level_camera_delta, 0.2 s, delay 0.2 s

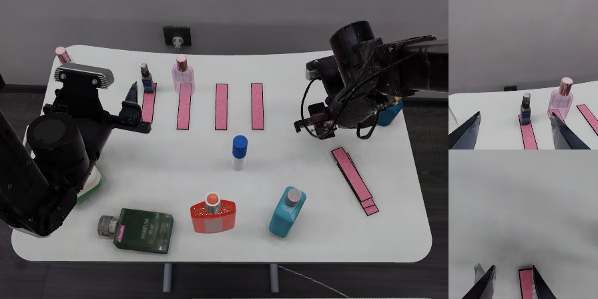R 196 632 369, -5 97 23, 96 -1 28, 33. L -178 555 402, 20 17 96, 98 -1 -21, 65. Camera 691, 1 89 45, 100 -1 0

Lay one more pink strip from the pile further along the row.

R518499479502491502501 L500500500500500500501
